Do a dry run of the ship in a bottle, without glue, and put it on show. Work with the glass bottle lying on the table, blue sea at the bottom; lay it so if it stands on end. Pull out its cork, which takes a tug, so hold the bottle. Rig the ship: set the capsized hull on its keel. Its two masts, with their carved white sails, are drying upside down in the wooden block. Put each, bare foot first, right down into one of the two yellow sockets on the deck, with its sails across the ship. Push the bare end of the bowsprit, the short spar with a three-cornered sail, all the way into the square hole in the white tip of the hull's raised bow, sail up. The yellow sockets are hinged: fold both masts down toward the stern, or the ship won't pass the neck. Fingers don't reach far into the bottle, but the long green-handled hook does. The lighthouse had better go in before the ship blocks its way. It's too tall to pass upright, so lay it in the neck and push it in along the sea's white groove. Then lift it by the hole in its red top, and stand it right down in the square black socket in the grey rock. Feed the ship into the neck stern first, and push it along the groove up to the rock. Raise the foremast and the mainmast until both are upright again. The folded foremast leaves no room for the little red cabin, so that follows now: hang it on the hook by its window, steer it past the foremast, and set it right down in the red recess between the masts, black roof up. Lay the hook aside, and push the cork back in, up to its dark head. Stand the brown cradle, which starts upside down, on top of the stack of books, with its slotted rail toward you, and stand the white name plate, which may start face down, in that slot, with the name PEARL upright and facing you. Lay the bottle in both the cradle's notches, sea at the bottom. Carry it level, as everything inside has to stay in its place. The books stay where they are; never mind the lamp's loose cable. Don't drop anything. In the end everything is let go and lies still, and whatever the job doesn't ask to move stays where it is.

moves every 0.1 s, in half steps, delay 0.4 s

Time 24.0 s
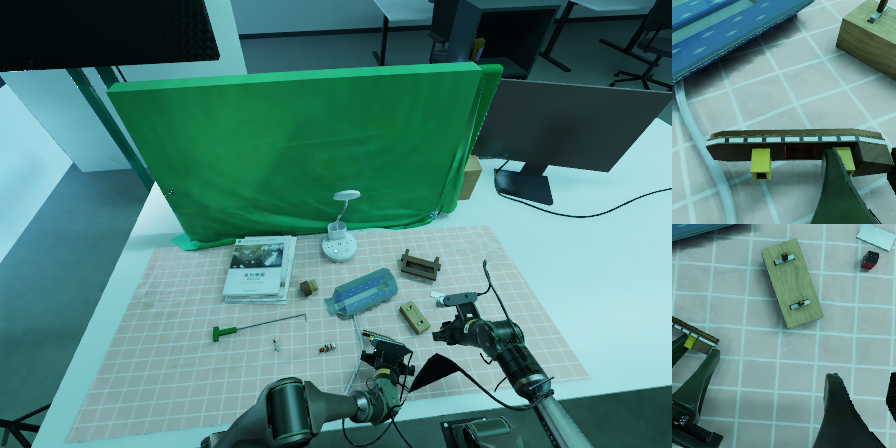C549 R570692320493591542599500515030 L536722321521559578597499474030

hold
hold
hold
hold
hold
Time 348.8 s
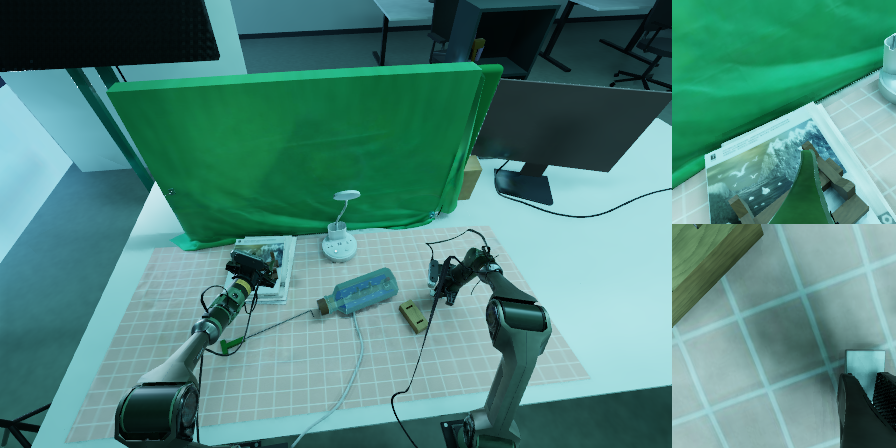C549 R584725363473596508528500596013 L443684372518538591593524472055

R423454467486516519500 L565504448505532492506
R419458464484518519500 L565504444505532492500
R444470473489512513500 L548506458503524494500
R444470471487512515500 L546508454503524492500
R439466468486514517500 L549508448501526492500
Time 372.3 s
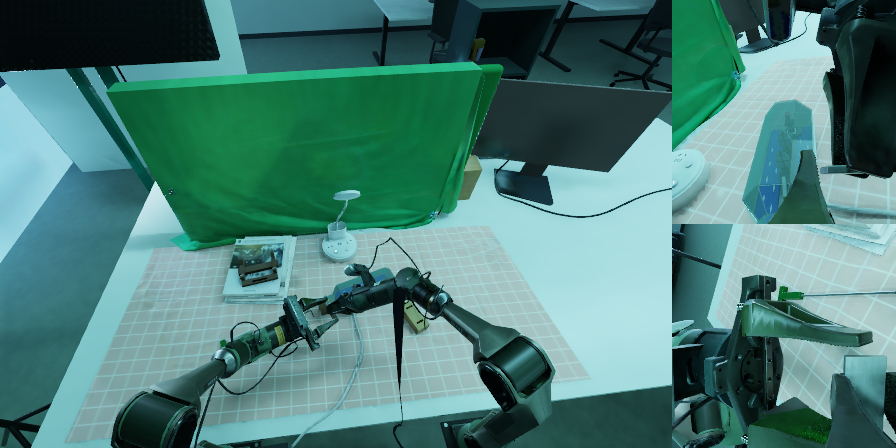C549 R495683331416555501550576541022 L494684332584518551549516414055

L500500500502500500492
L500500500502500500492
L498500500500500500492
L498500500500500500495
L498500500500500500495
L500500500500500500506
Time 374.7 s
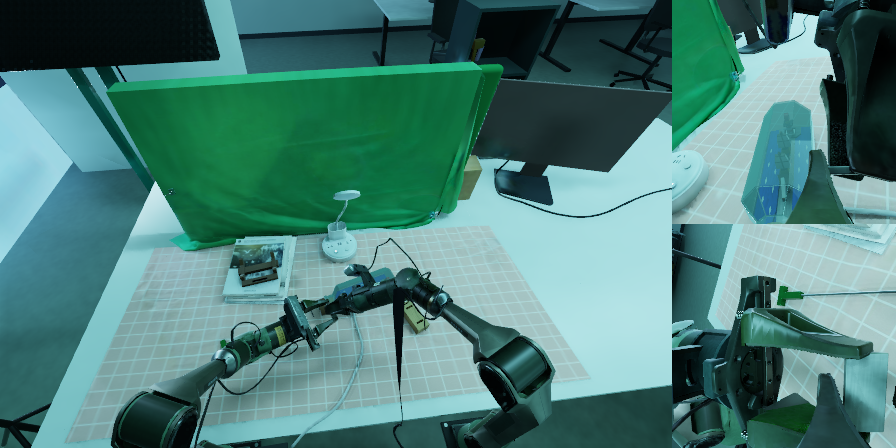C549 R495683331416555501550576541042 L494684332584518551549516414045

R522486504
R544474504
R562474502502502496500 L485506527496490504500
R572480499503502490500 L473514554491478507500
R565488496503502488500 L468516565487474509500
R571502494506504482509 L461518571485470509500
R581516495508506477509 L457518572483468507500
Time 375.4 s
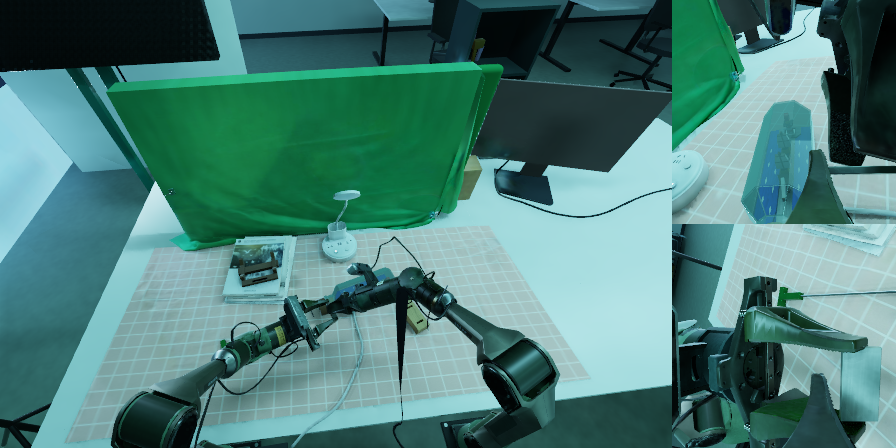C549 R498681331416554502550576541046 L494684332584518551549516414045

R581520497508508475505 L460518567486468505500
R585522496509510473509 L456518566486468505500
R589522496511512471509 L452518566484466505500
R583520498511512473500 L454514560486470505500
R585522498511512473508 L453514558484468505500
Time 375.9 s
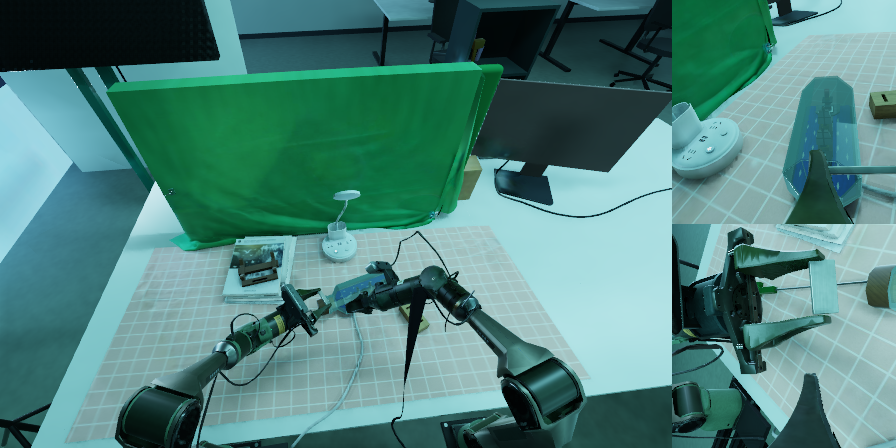C549 R511680331422562507559569543054 L488687343573527562561514422045

R589522498511514473508 L449516556484468505500
R584520500511514473500 L451514552484468503500
R587518498511516473508 L449514550484468503500
R591516496511516471508 L445514549484466501500
R585516498511516473500 L448514543486468501500
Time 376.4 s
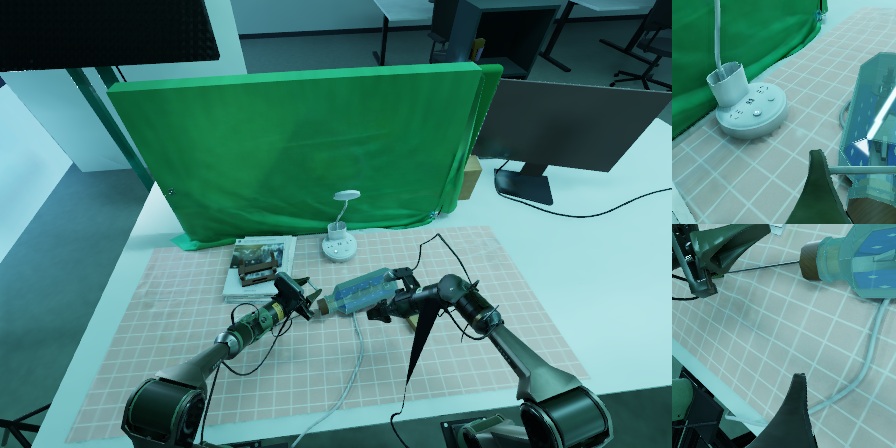C549 R527684328435575515572554543068 L480691355558536573575511435045

R587516496511516473508 L446514541486468501500
R591514494511516471508 L444514539484466501500
R585512494510516475500 L449512535486470501500
R587510492511516473508 L445512533484468499500
R589512490511518471507 L443512531484466499500
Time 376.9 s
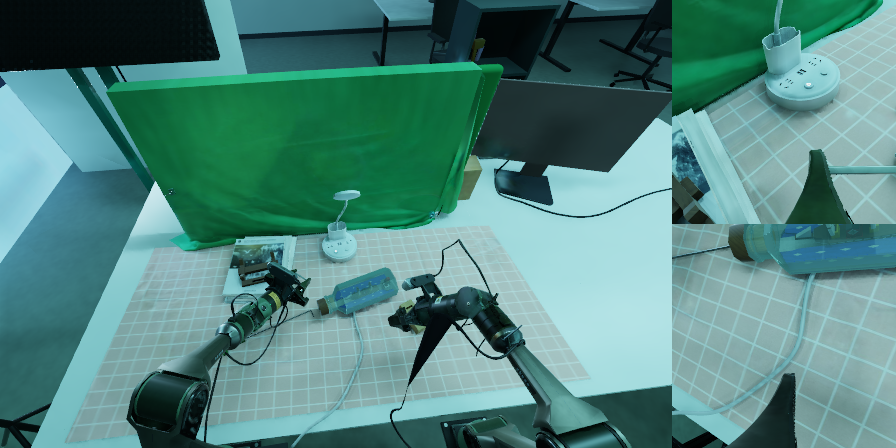C549 R542687326451584525584537540079 L470694364541545579587507451045

R581510491511516473500 L447512525484468499500
R583508488511516473508 L446512523484468499500
R588506486511518471508 L444514521484468499500
R579504487510516475500 L450510520486470499500
R555502495508512483500 L444512517484466497500
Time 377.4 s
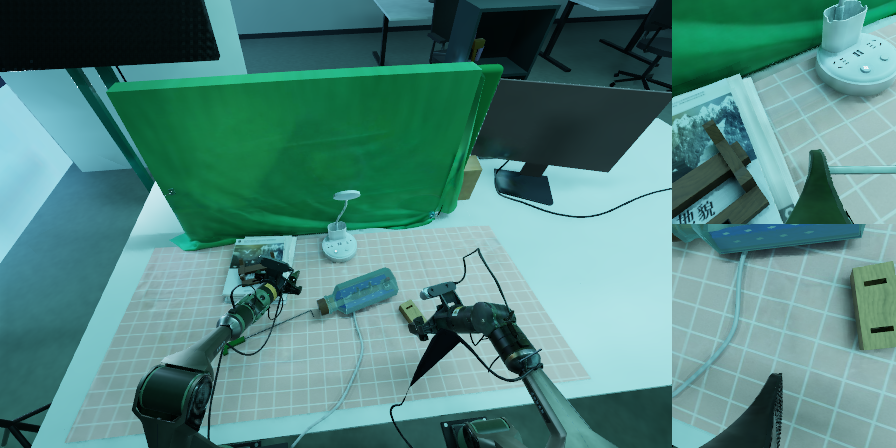C549 R558690323470589534592518534092 L460696371524553581595504469045

R528500501505506490500 L436514514482460496500
R514498505502504496500 L431516512478456496500
R510498505 L429518508478456496500
R510496505 L432516502478456496500
R510498505 L436516496478458494500
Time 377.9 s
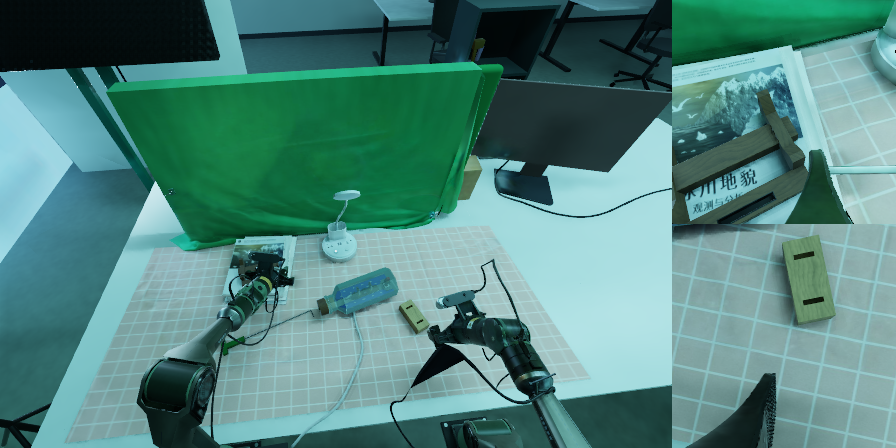C549 R570692320486590540596502528099 L450699374508562578599501490045

R508498505 L454510496484468497500
R504498504 L464516495486474497500
R502498502 L472522495488478497500
L476524496490482497500
L480518496492486497500
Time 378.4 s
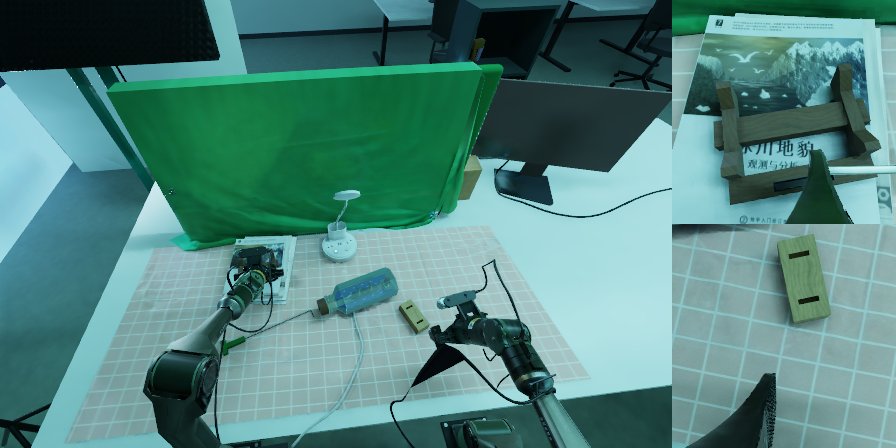C549 R571692320487590541596501527099 L437702376488572568598499518045

L486514497496490500500
L490514499498492500500
L494516499
L494518499
L496518500
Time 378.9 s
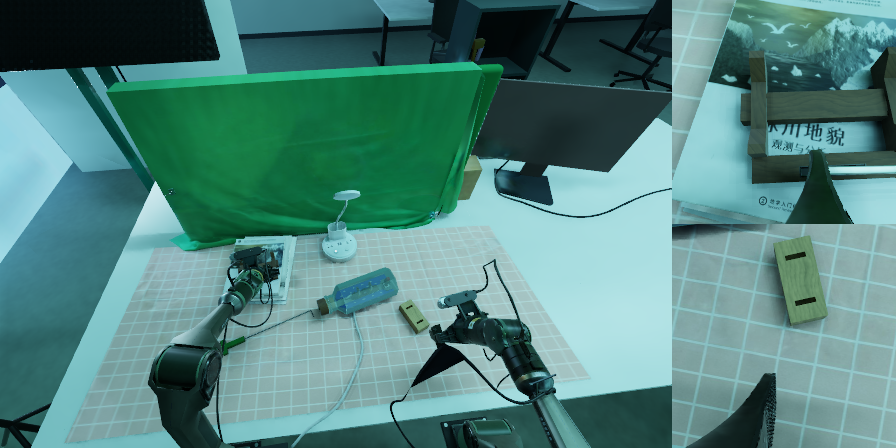C549 R571692320488590541597501526099 L433707375482577561596499529045

L498516498
L498512498
L500508498
L500504498
hold
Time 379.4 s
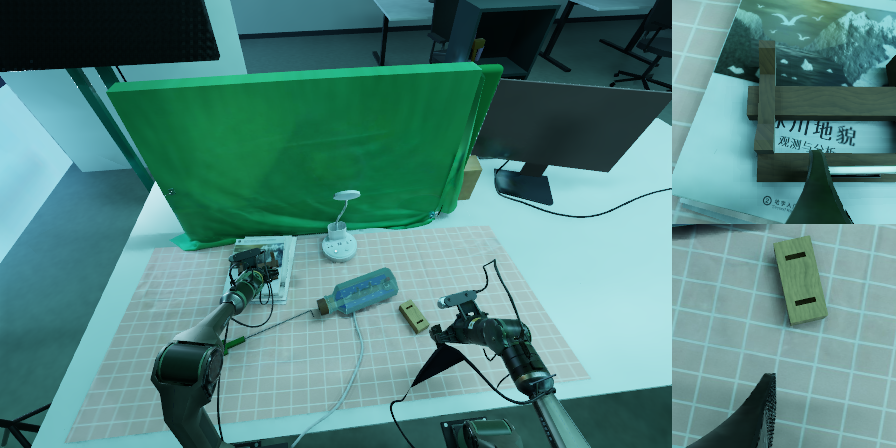C549 R571692320488590541597501526099 L432709375480577560595499533045

L500504498
L500504498
hold
hold
hold
hold
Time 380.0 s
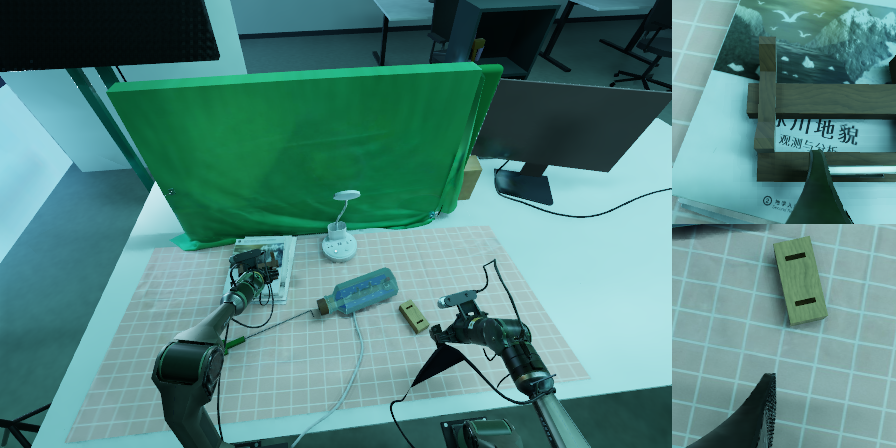C549 R571692320488590541597501526099 L432710375480577560595499533045

L500504502
L502506502498502500500
L500506502
L500506502
L500504502
L500506502
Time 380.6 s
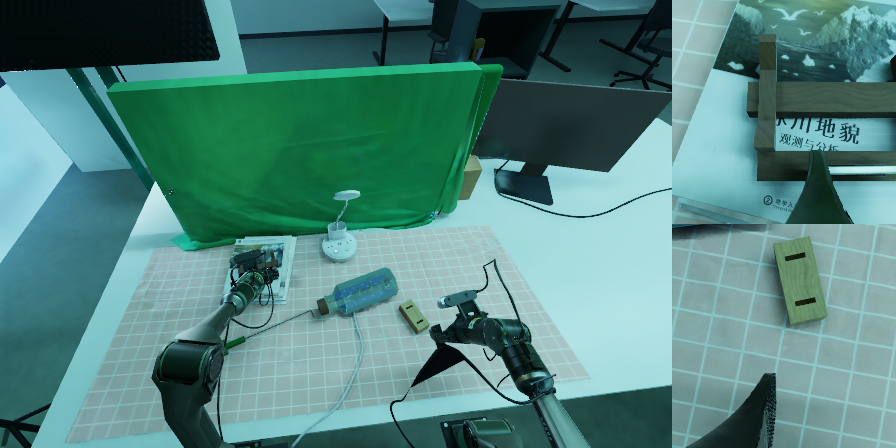C549 R571692320488590541597501526099 L432711375480577560595500532045

L500506500
L498508500
L500506498
L502504498
L502502498
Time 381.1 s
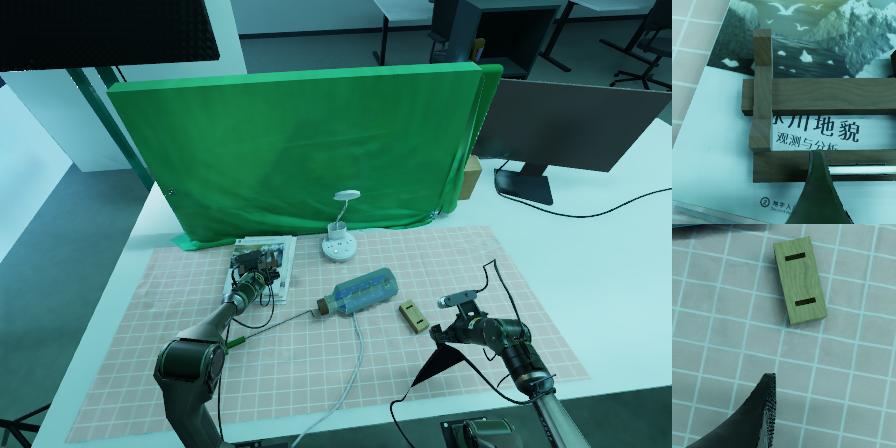C549 R571692320488590541597501526099 L432712375481578560595500531045

L504502498
L500502500
L498502502
L498504502
L496504504
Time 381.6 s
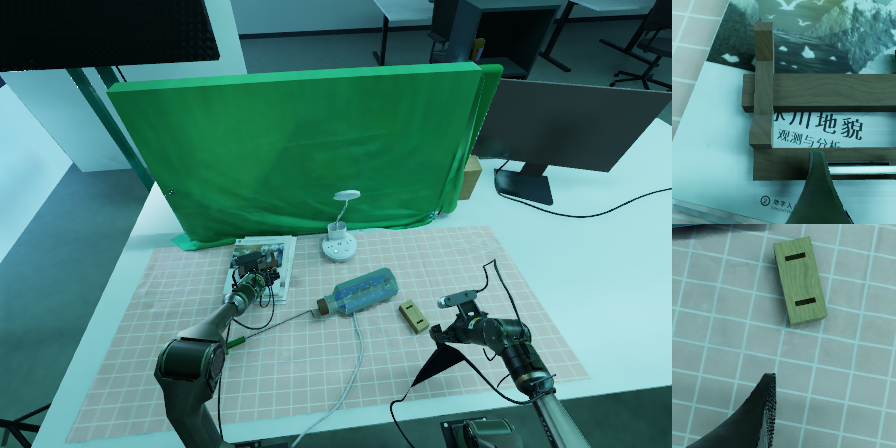C549 R571692320488590541597501526099 L432713375480578560595500532045

L498506502
L500506500
L502508498
L502506498
L502502498
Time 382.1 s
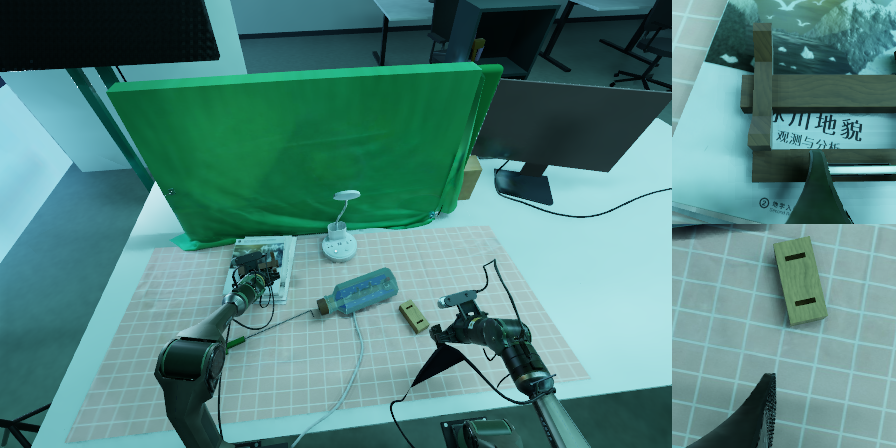C549 R571692320488590541597501526099 L432713375481577560595499532045

hold
hold
hold
hold
L502500498500502498514
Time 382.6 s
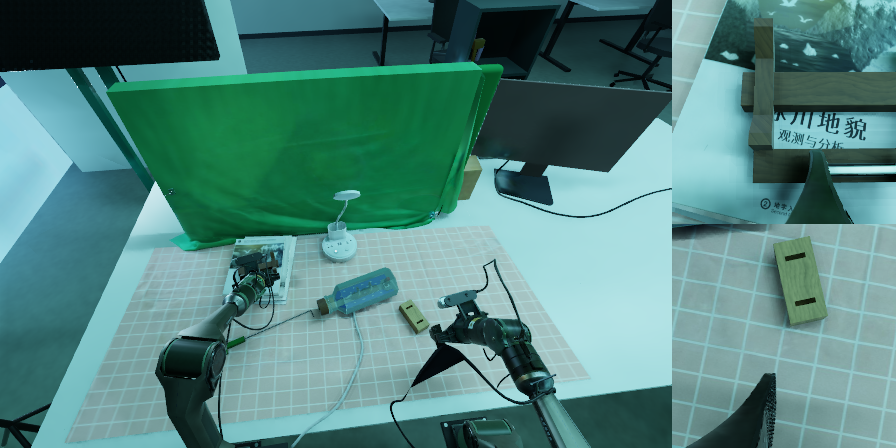C549 R571692320488590541597501526099 L432714375480578560595500532045

hold
L502500500500500498494
L500498502500500500487
L500498502500500500493
hold
hold
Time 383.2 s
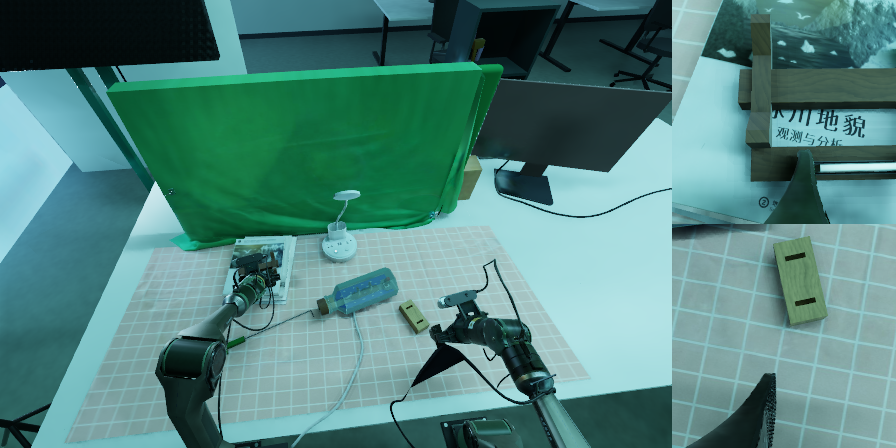C549 R571692320488590541597501526099 L432715375481578560595499531055

hold
L500498502500498500507
L498498502500498500507
hold
hold
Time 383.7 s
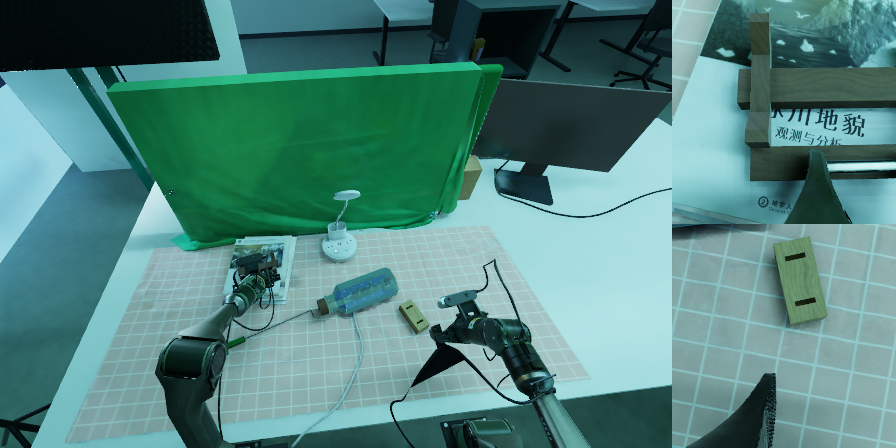C549 R571692320488590541597501526099 L432715375481578560595499531046

hold
hold
L500500498500500500512
L500500500500500500512
L500500500500500500506
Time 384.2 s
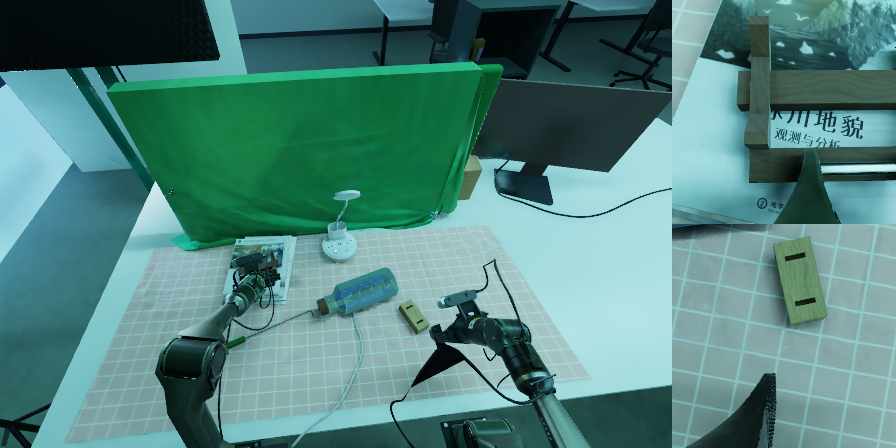C549 R571692320488590541597501526099 L432715375481578560595499531052

hold
hold
hold
L503480488
L506460476
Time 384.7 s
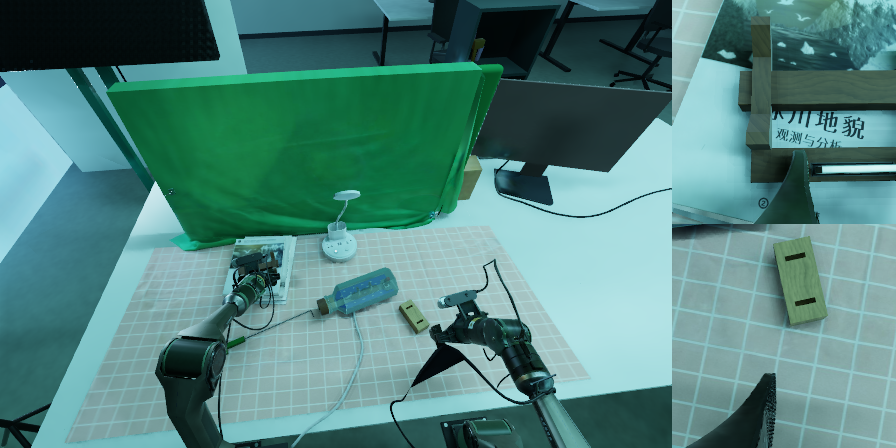C549 R571692320488590541597501526099 L432715375481578560595499531063

L513442463500504502500
L518436451500508504500
L534460439497518512511
L547486430494528520511
L539500447494524518505
L539504447494526522513
L543502444496528524513
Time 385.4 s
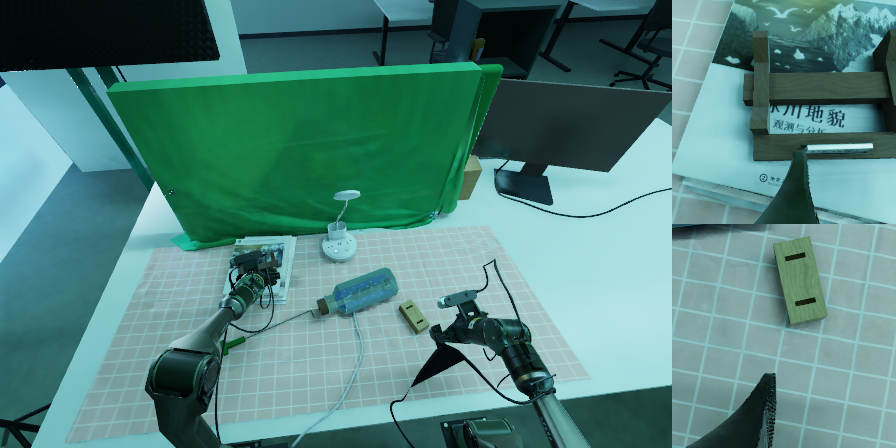C549 R571692320488590541597501526099 L435706370481577561596500530066

L535502451496524518507
L535502449498524520514
L541502444496528522514
L532502453498524518507
L537502451498526520500
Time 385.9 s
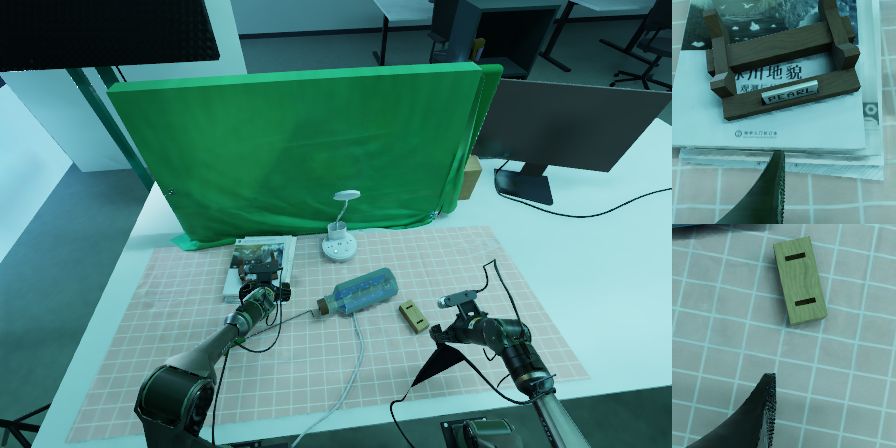C549 R571692320488590541597501526099 L445706359483578561599513511086

L545504448498530524500
L534502457498524520500
L540502461498524520500
L550502460498528522500
L539502469498522518500
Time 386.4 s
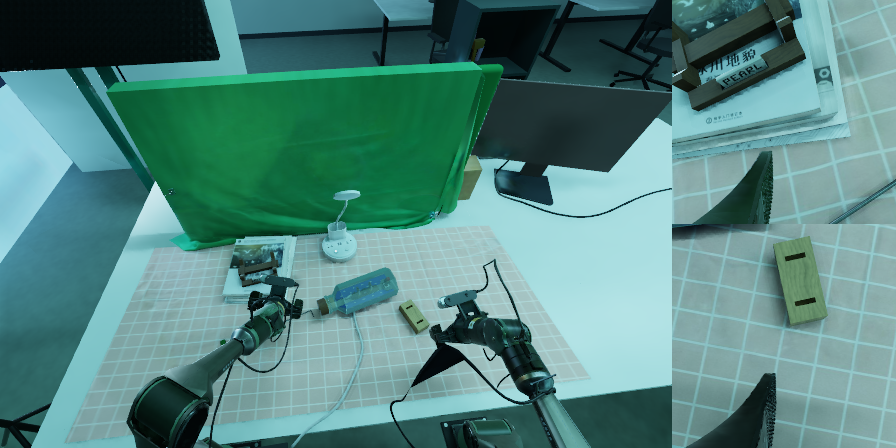C549 R571692320488590541597501526099 L454706349485577562596525492099

L547502474498524522500
L556504479498528526500
L548504484500524522500
L556502497502524520500
L566500504502526522500
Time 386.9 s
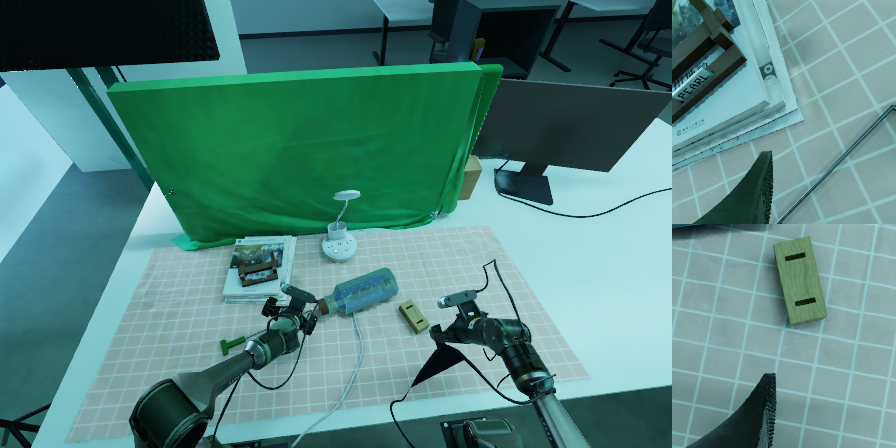C549 R571692320488590541597501526099 L464706342487576564590536475099

L564498506502524520500
L567498512502524522500
L571498519502524520500
L576498523504524522500
L578498523504526522500
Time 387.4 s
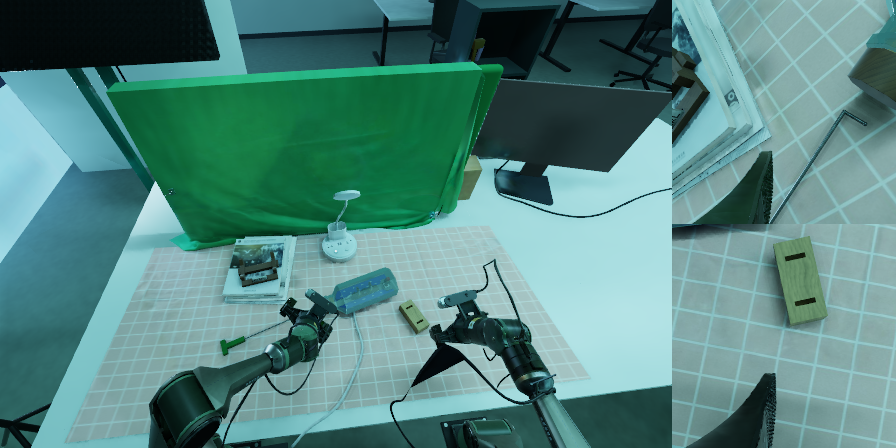C549 R571692320488590541597501526099 L477707340488575565579547460099

L578500525504526522500
L578498525504526522500
L580498525504526522500
L580498525502524522500
L574500523502522520500
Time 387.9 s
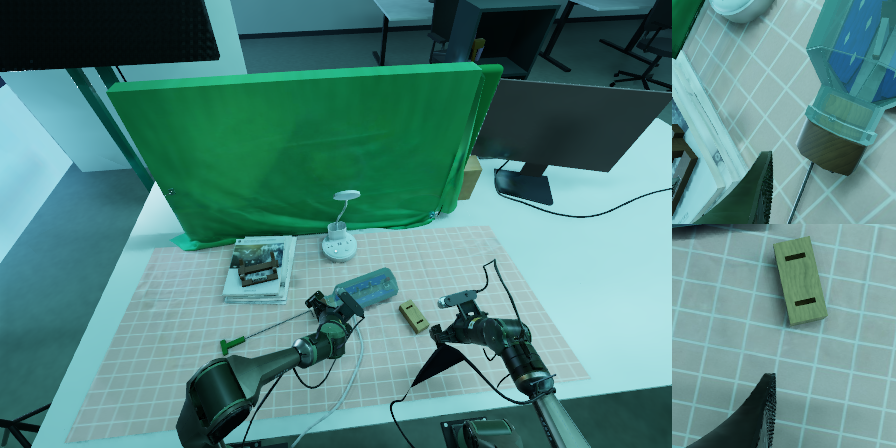C549 R571692320488590541597501526099 L493707344490572568564557449099

L551502515501516514500
L539502510501514512500
L535500509501512512500
L535500511501512510500
L531500509501510510500
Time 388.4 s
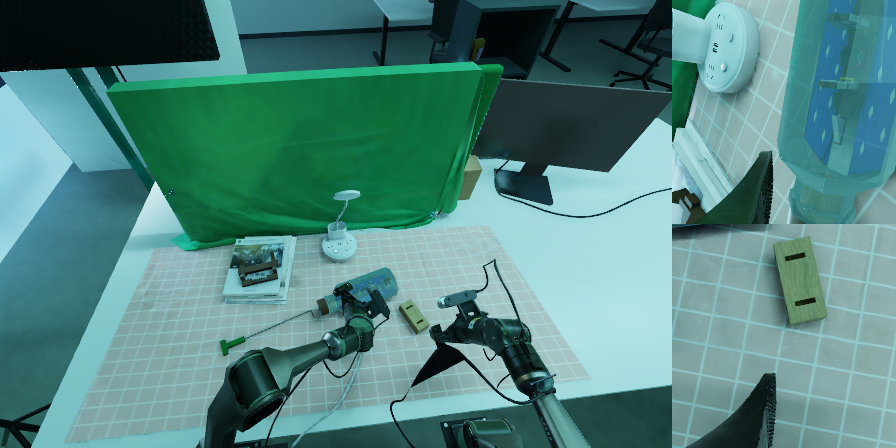C549 R571692320488590541597501526099 L510707349493569572546566441099

L526500506501508508500
L520500504499506506500
L518500504499506506500
L516500503499504506500
L516500503499504506500
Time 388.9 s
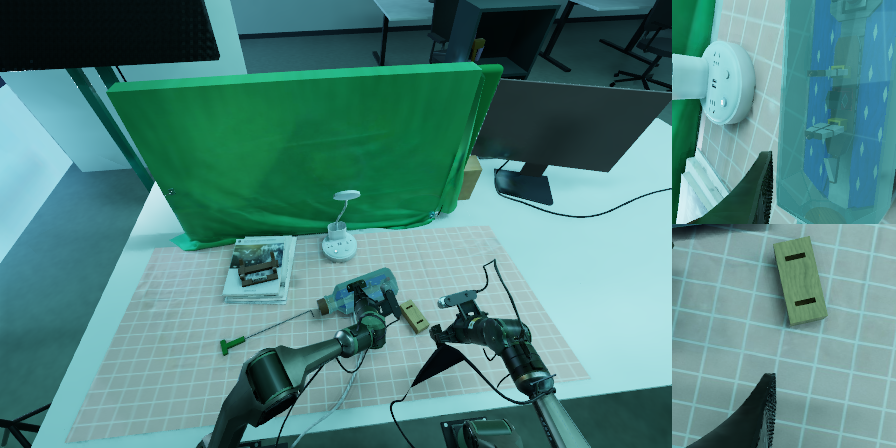C549 R571692320488590541597501526099 L517707351495568573536569438099

L516500503499504506500
L510500503
hold
hold
hold
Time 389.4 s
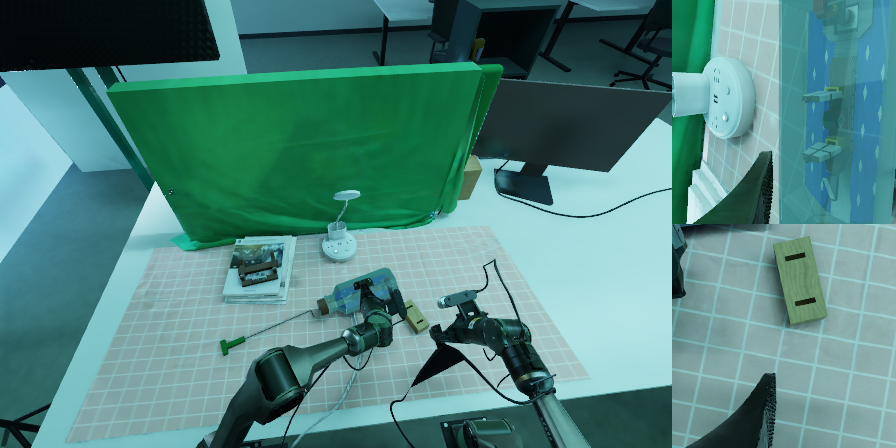C549 R571692320488590541597501526099 L521707353495568573532570437099

hold
hold
hold
L499514516
L495528532502500498500
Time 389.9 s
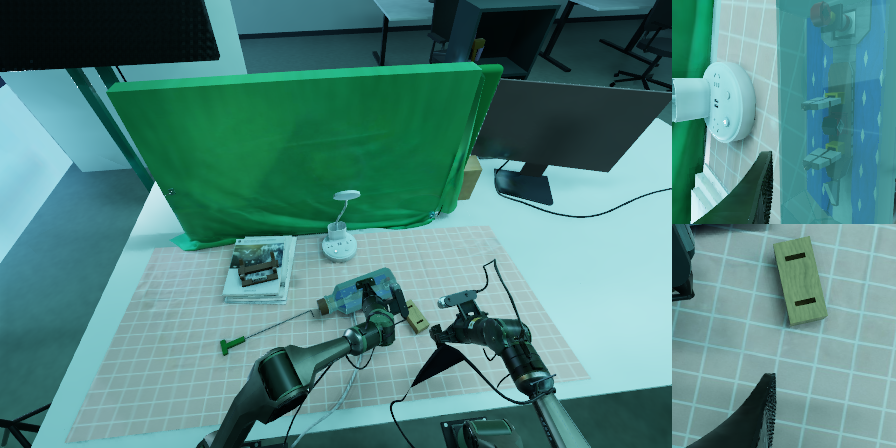C549 R571692320488590541597501526099 L522707353495568573530571436099

L494536544
L496536546
L499522538
L503514532
L505510529
L504510526
L502508522
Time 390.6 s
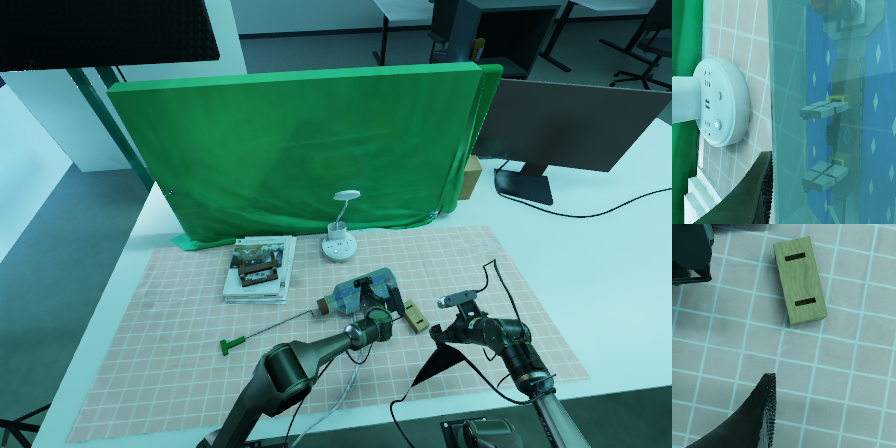C549 R571692320488590541597501526099 L520714358493569572530571436099

L500508520
L502506522
L502508522
L502508524
L500506520
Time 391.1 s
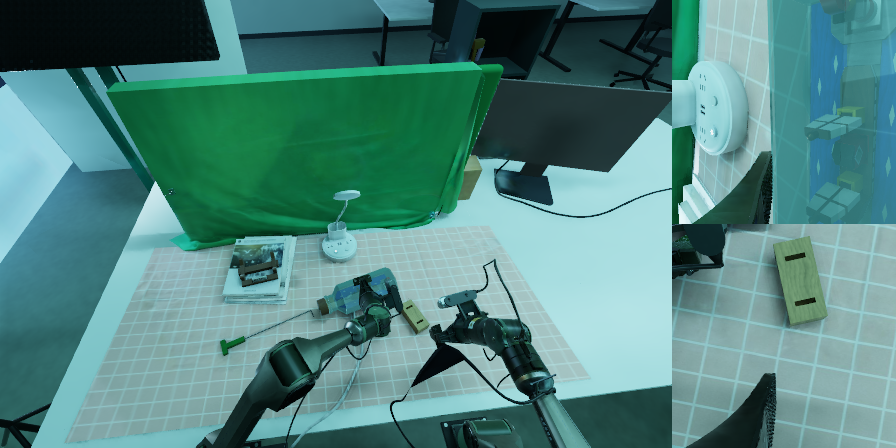C549 R571692320488590541597501526099 L520717361493569572530571436099

L501500516
L501498512
L503496510
L503496510
L503496510
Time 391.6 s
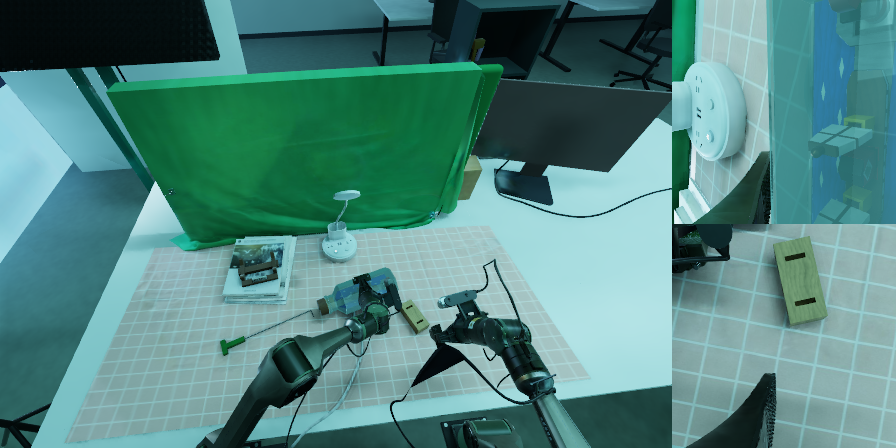C549 R571692320488590541597501526099 L520719363493569572531570436099

L501496508
L500498504
L500498502500500500480
L500500500500500500480
L500498500500500500489
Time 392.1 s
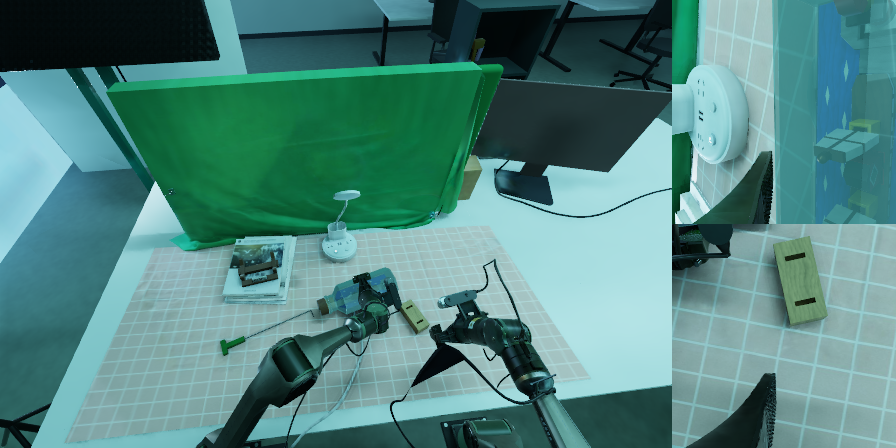C549 R571692320488590541597501526099 L520719364494568573531571436099

L500498500500500500489
L500498500500500500489
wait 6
L500488498
L502476496
L502460496502500502490
L502442496
L502422496
L502404498
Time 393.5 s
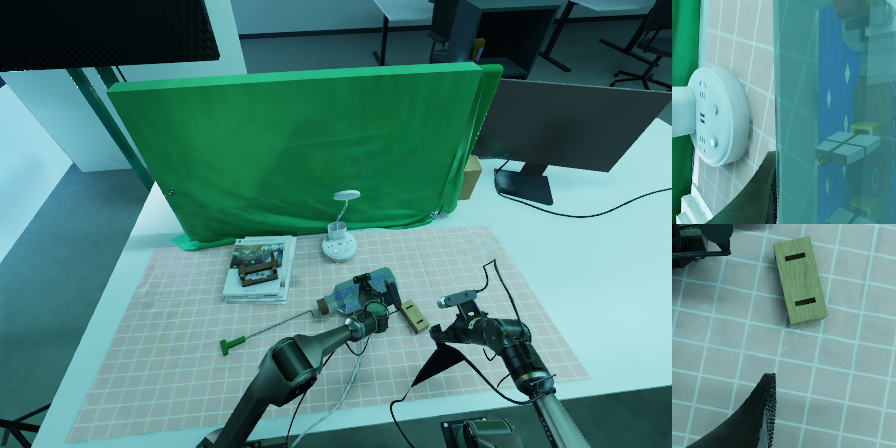C549 R571692320488590541597501526099 L521719365495568573530571436092

L500388504508502499490
L497374510511504495490
L484370519511510493490
L467374527509516493490
L449390531509522493490
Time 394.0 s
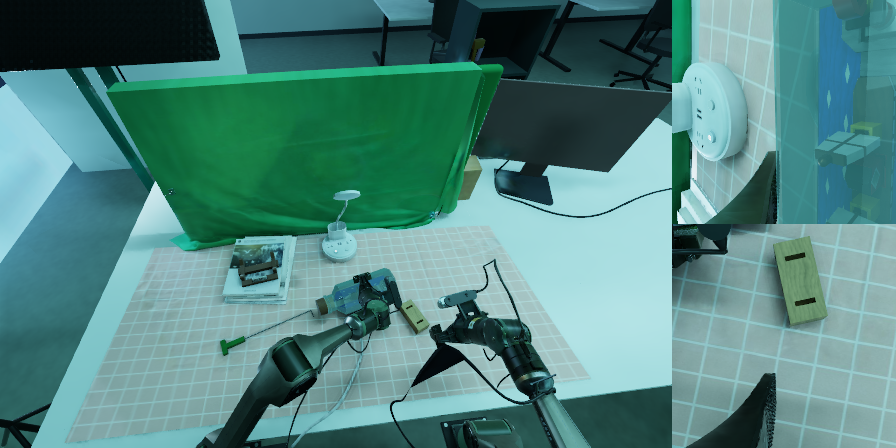C549 R571692320488590541597501526099 L520717364492571570528569433092

L437408532509526493490
L435420528513526493490
L438422522515526491490
L444420519517524490490
L448418517517524488490
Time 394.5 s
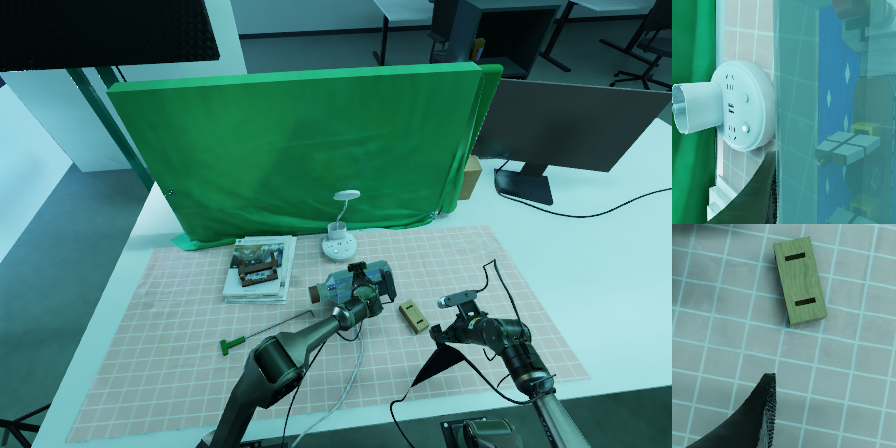C549 R571692320488590541597501526099 L513705366497573568522567429092

L448418521517520488490
L446420523517518490490
L445422525517514490490
L445426525515512489490
L445426525517508490490
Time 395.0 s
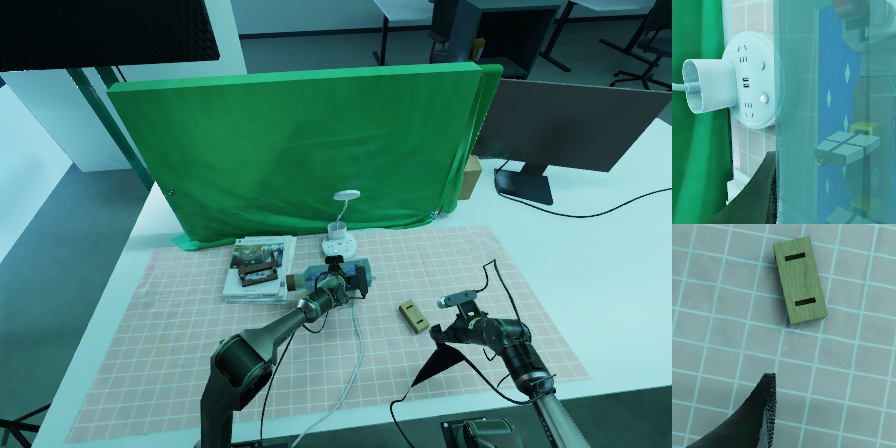C549 R571692320488590541597501526099 L497702369506574567513566426092

L445426525519506490490
L445424527521504488490
L445424529521502488490
L443424531521502490490
L443426531521500490490
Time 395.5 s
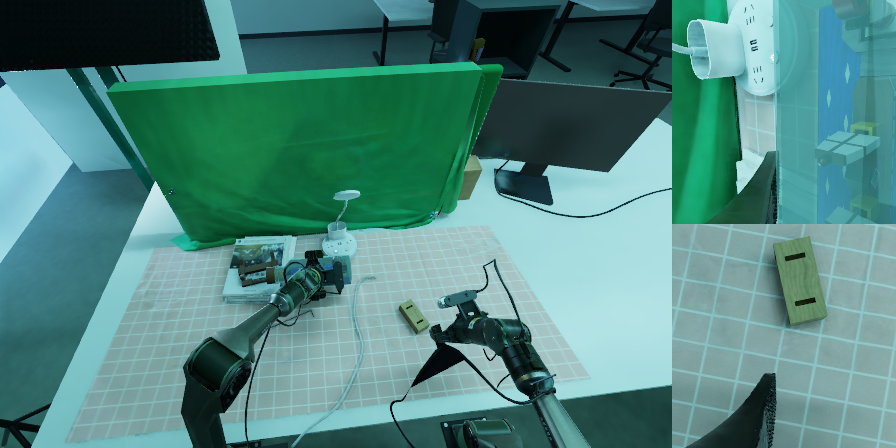C549 R571692320488590541597501526099 L482700372509575566509565425092

L443426533521500490490
L443426535523498490490
L443426535523498492490
L441426535525498492490
L441428535525496492490
